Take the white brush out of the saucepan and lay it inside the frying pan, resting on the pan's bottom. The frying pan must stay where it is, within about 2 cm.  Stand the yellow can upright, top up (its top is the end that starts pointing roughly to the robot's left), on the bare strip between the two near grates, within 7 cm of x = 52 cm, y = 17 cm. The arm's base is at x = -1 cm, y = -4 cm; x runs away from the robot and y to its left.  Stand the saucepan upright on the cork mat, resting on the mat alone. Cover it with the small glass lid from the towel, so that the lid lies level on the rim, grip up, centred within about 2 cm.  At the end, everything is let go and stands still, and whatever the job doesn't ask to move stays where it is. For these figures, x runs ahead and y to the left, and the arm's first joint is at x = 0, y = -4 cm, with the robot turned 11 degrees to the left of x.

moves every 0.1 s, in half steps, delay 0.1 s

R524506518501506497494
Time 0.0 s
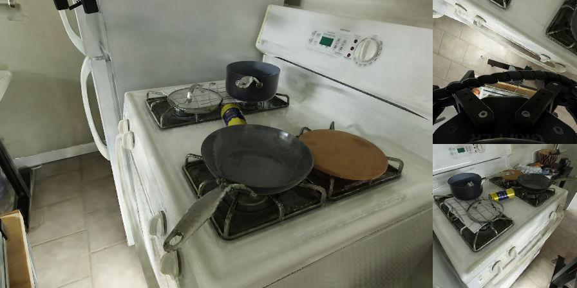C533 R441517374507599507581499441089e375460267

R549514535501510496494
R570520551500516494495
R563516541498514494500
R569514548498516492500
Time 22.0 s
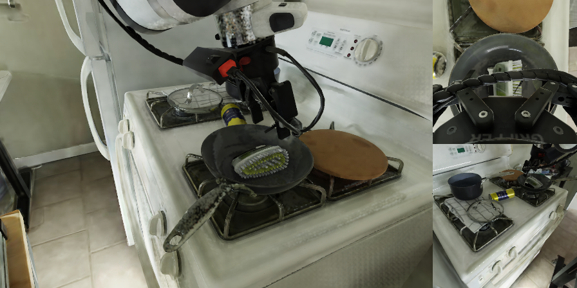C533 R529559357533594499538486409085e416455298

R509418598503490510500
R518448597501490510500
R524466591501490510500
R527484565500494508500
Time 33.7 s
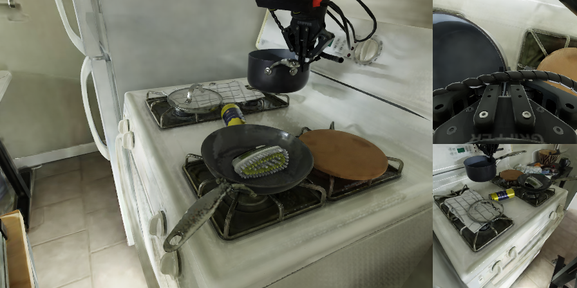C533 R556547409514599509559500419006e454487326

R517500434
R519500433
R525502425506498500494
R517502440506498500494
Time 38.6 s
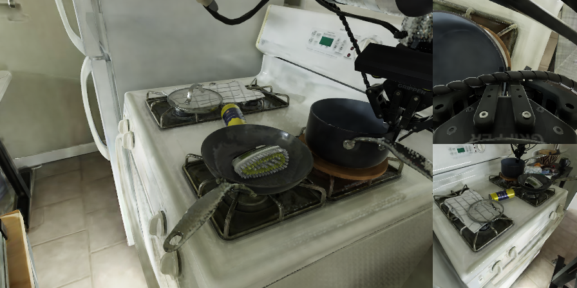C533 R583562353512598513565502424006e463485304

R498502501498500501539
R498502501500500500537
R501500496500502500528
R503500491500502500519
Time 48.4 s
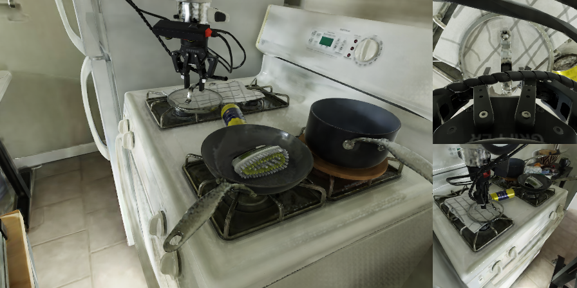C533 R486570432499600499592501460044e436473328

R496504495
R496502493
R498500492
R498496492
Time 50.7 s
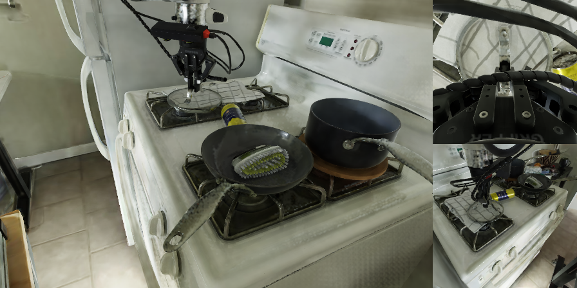C533 R485570431500600499591499459016e435472327

R499502503500500500484
R499502503500500500484
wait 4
R501454502
R501406502
R503406501
R503418497
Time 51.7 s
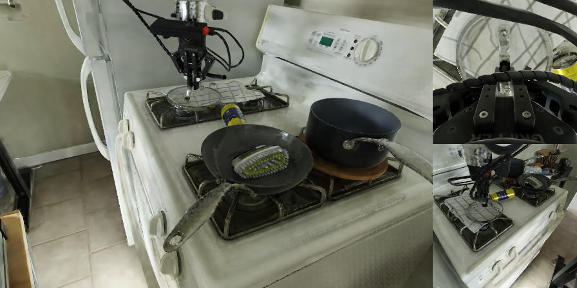C533 R485567433500600500591500460016e435472327

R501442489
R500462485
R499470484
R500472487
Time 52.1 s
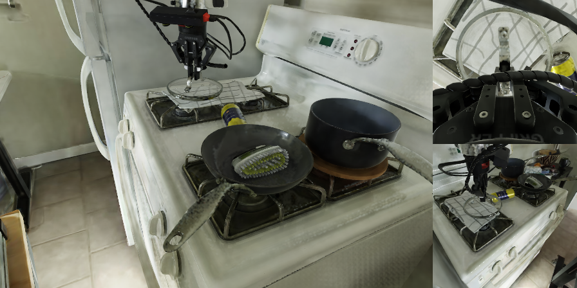C533 R486562433501600500591499460016e434471327

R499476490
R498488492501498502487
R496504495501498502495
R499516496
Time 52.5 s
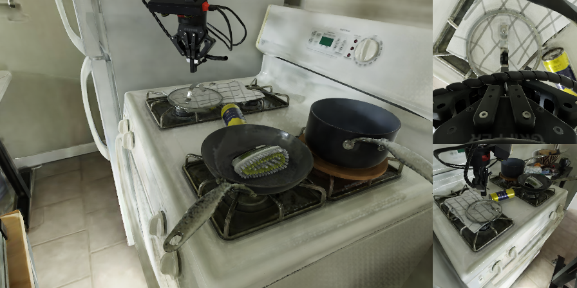C533 R486556432501600500591499458000e433470326

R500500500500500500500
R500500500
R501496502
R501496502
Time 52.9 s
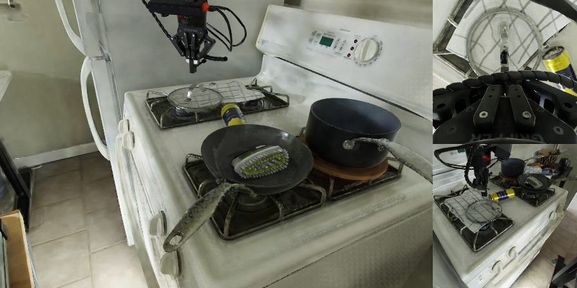C533 R485557432500600500591499459000e433470325

R502510508500500500540
R504524513500500500540
R507538517500500500540
R508550520500502500533
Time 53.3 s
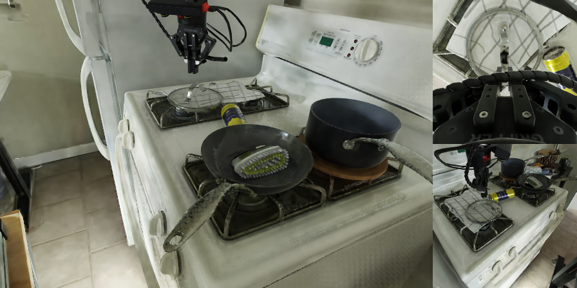C533 R485557431500600499591500459016e433470326

R509554522502502499525
R509552522503502497516
R508546520503500497508
R507534517
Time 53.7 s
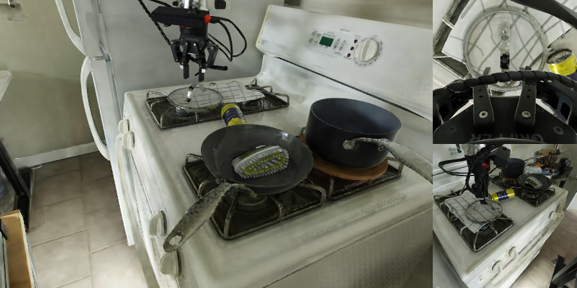C533 R486563432498600499591501458045e435472327

R507528515
R507526515
R509528514502500493500
R509532514502500493500
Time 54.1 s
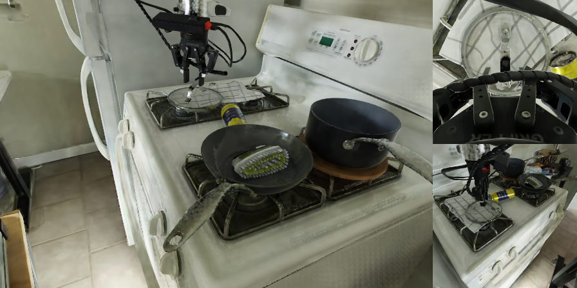C533 R485566433498600499591502458045e436473328

R508532512500500494500
R508528512
R508520512500500494500
R510516513502500493500
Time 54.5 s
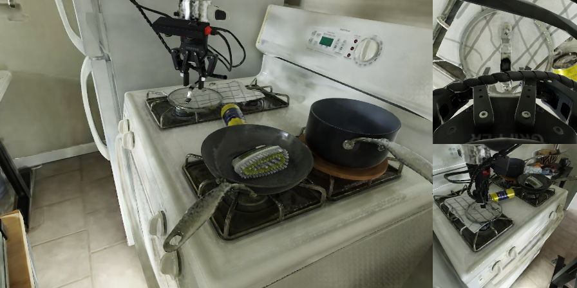C533 R485568433497600499591502458045e436473328

R510512513502500493500
R510512513502500493500
R510512512502500493500
R507512510500500494500
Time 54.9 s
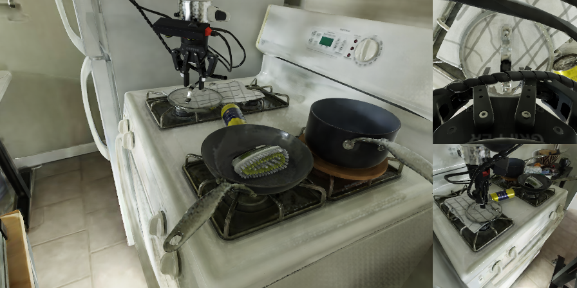C533 R486569433498600500591502459045e436474328

R506510506
R503506503
hold
hold
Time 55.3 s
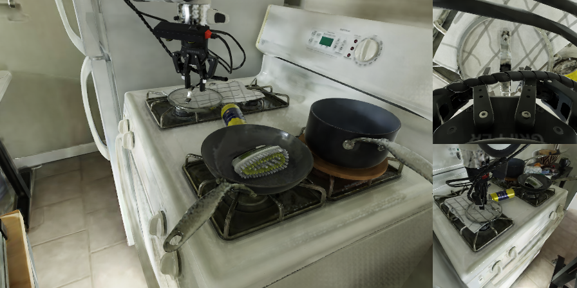C533 R486571434500600500591500459045e436474329

hold
hold
hold
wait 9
R497500499500500500460
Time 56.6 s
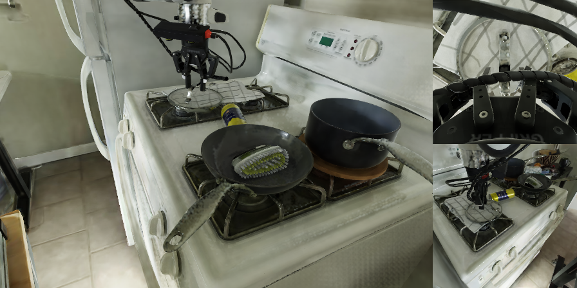C533 R487570434500600500591500458045e436474329

R497500499500500500460
R497500499500500500460
R497500499500500500467
R497500499500500500476
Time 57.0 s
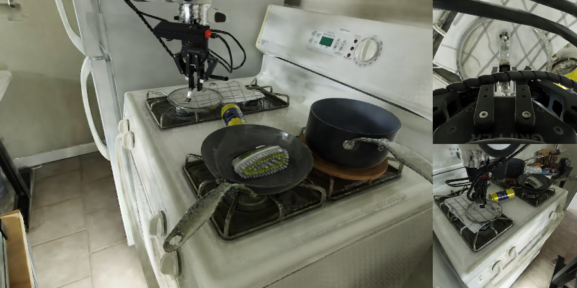C533 R487570434500600500591500458020e436474329

R497500499500500500484
R499500498500500500484
R499500498500500500484
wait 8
R497476499
R497452499
R497428499
R497408499
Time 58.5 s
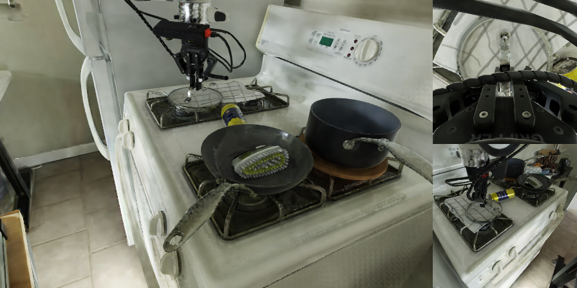C533 R487569434501600500591499458016e436474329

R499420503
R497444505
R495470506
R496486508500500506490
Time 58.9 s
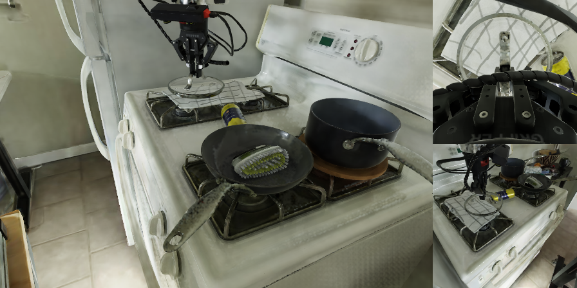C533 R487560433503600500591497458016e434471327

R494490508500500506490
R497490509502500506490
R496490514502500506490
R497492511
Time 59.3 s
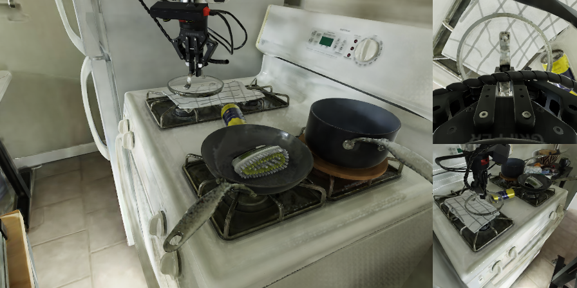C533 R487559433502600499591498458016e434471327

R499496511
R500502508
R501504504
R501504502
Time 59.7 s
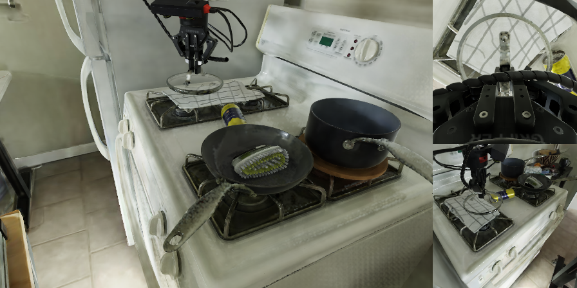C533 R486558434500600500590499457016e434472328

hold
hold
hold
hold
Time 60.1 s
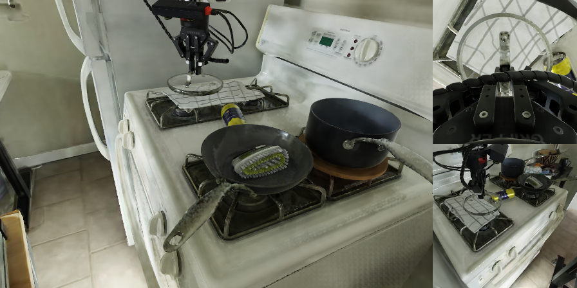C533 R486558435500600500591500458016e435473328

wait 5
R521486479
R541474462500498500490
R561460447500496500490
R554462452
R555460449
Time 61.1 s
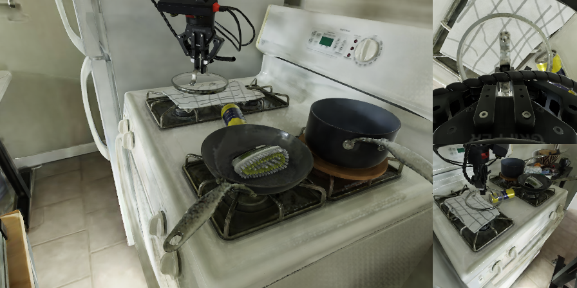C533 R492556431499600500591500459016e436472326

R555460449501496497490
R560458444
R548466454
R552466450499496498490
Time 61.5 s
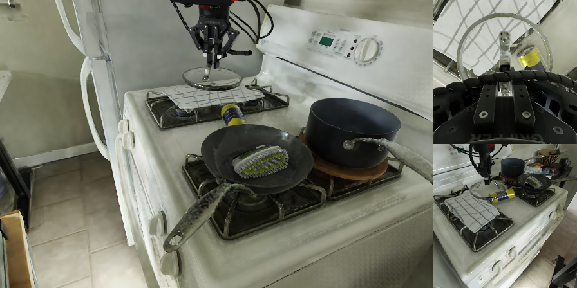C533 R500550424500600500592500461016e436470323

R555468449
R562466443500494500490
R553472454
R558474451
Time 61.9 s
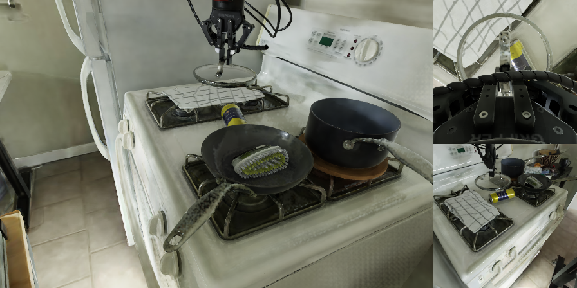C533 R508545416500600500593500463016e437470320

R560476450499496498490
R566474444
R555480456
R559482452500496500490
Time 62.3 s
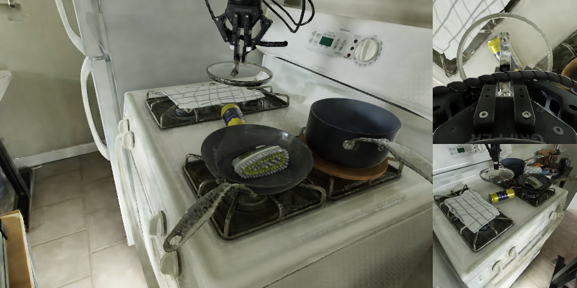C533 R517542409500600500594500465016e439470318

R564486451
R573488446500496500490
R562492458
R565498459502496499490
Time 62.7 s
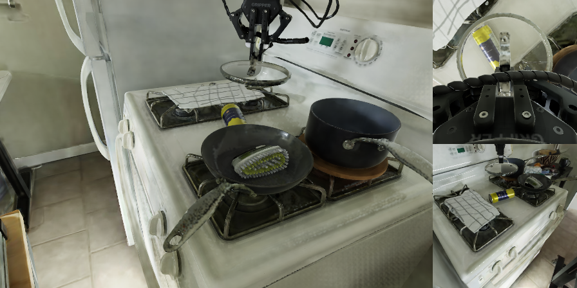C533 R525539401500600499594499467016e441470316

R569502460
R578504453501496502490
R566504463
R572506461501496502490
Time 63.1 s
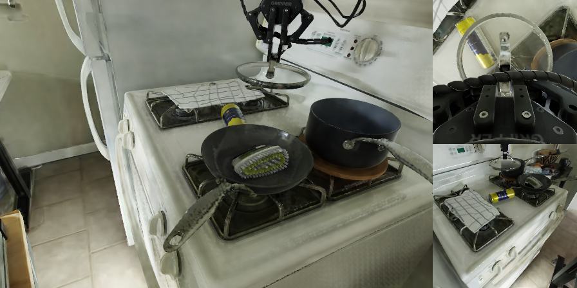C533 R534538393500600499595500469016e444471314

R575508460
R582506454502496499490
R570506463
R574506460501496497490
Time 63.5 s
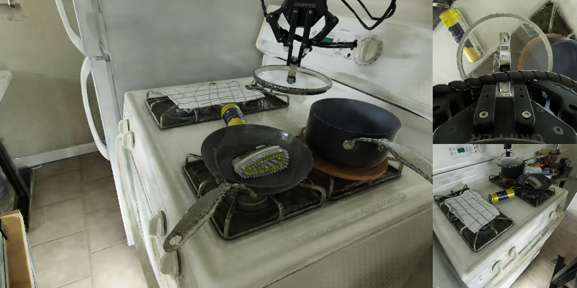C533 R543538386499600500596501471016e448474314

R577506457
R583506451499496498490
R571508459
R577510457
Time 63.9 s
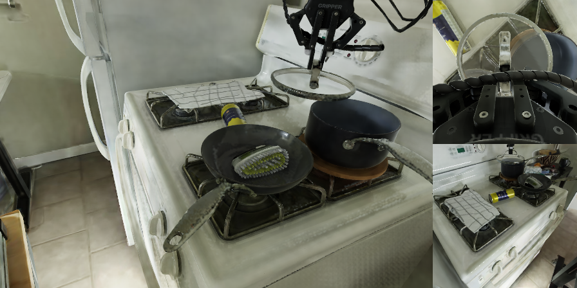C533 R552537379499600501596501473016e453478313

R580510454497496499490
R584508453
R579510457
R571522465496498495490
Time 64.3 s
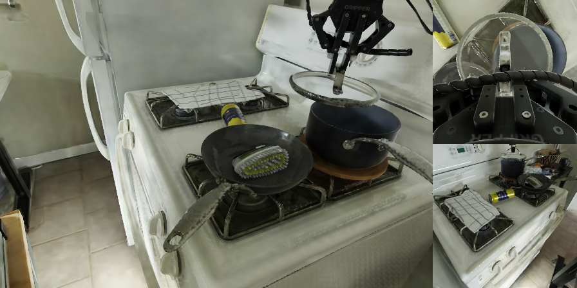C533 R560537372498600501597503475016e458484313

R561532473496498495490e531548513
R550538478496498493490
R541534483496500495490
R530530495
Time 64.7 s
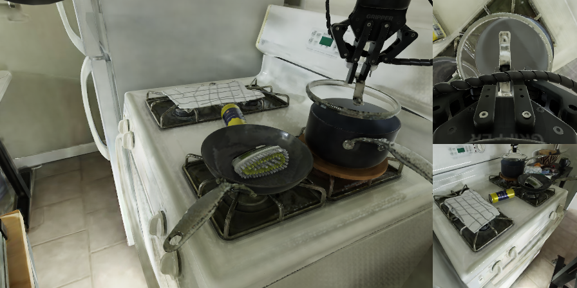C533 R566540367498600501597503476016e463489313

R526526502498500494490
R521528506500500494490
R521528506500500494490
R518530505500502494490
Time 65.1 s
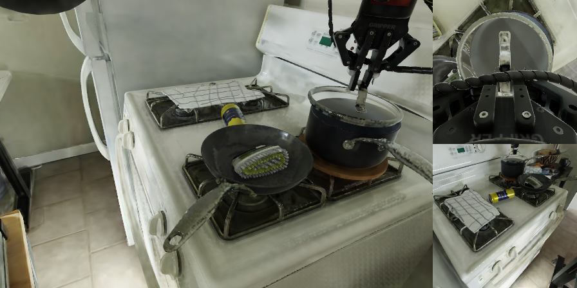C533 R568543366497600501597503477016e463491313

R516532503498502494490
R513526502
R513522500
R513516500
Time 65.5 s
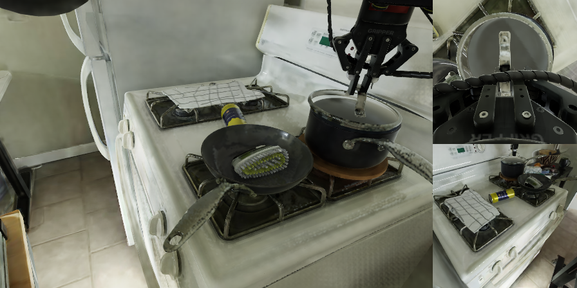C533 R568545367498600501597502477016e464491313

R513514500498502494490
R513514500498502494490
R513514500
R510512499
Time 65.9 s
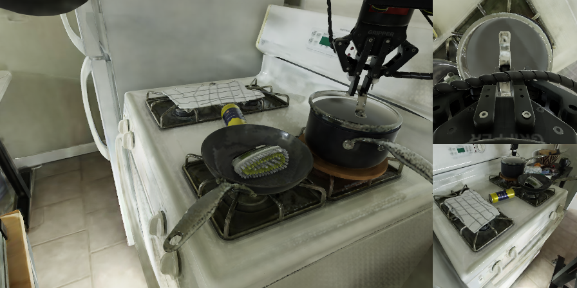C533 R569546367499600501597502477016e464491313

R504508499
hold
hold
R497496499
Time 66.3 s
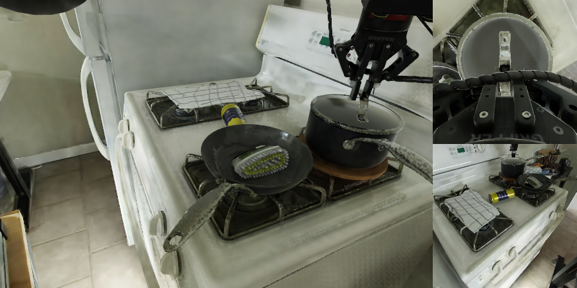C533 R570548367500600500597500477016e463491314

R497496497
R497496497
R497496497
R497496499
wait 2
